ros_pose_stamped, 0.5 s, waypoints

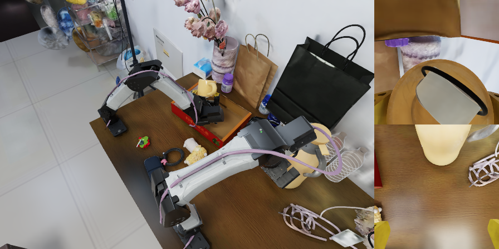R 275 -359 308, 45 1 -89, -3 -100 -2, 94. L 427 107 115, 74 67 -9, -67 74 -3, 82. Camera -99 -452 909, 35 47 -81, 80 -59 0
right_pose: {position: {x: 0.2753, y: -0.3594, z: 0.3081}, orientation: {x: -0.973, y: 0.019, z: -0.231, w: 0.007}}
right_gripper: {position: 0.0944}
left_pose: {position: {x: 0.4275, y: 0.1075, z: 0.1150}, orientation: {x: -0.277, y: 0.684, z: 0.232, w: 0.634}}
left_gripper: {position: 0.0825}

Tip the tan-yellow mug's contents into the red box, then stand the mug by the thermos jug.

right_pose: {position: {x: 0.2752, y: -0.3593, z: 0.3081}, orientation: {x: -0.973, y: 0.019, z: -0.231, w: 0.008}}
left_pose: {position: {x: 0.4247, y: 0.1104, z: 0.1203}, orientation: {x: -0.273, y: 0.675, z: 0.243, w: 0.640}}
left_gripper: {position: 0.0677}
